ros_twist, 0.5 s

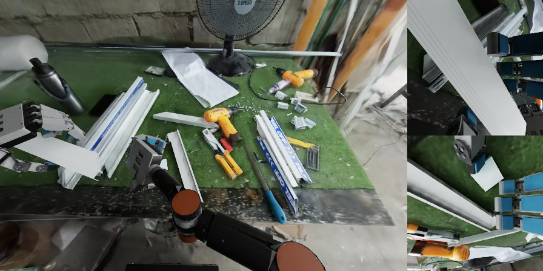R 558 -6 21, 40 -49 -78, -89 -42 -19, 33, tips -99 -62 138, -104 -118 139, -68 -119 127, -44 -138 125. L 523 259 169, 8 -7 -99, 92 -39 10, 37, tips -103 49 143, -111 133 142, -73 132 134, -27 109 93. Camera 290 -193 582, 59 3 -81, 2 -100 -2

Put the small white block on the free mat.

right_twist: {linear: {x: 0.000, y: 0.001, z: 0.000}, angular: {x: 0.00, y: 0.00, z: 0.00}}
right_gripper: {position: 0.057}
right_thumb: {thumb_x: -0.001, thumb_y: 0.006, thumb_z: 0.004}
right_index: {index_x: -0.014, index_y: -0.020, index_z: 0.007}
right_middle: {middle_x: -0.028, middle_y: -0.044, middle_z: 0.022}
right_ring: {ring_x: -0.027, ring_y: -0.046, ring_z: 0.021}
left_twist: {linear: {x: 0.000, y: 0.000, z: 0.000}, angular: {x: 0.00, y: 0.00, z: 0.00}}
left_gripper: {position: 0.030}
left_thumb: {thumb_x: 0.000, thumb_y: 0.000, thumb_z: 0.000}
left_index: {index_x: 0.000, index_y: 0.000, index_z: 0.000}
left_middle: {middle_x: 0.000, middle_y: 0.000, middle_z: 0.000}
left_ring: {ring_x: 0.000, ring_y: 0.000, ring_z: 0.000}
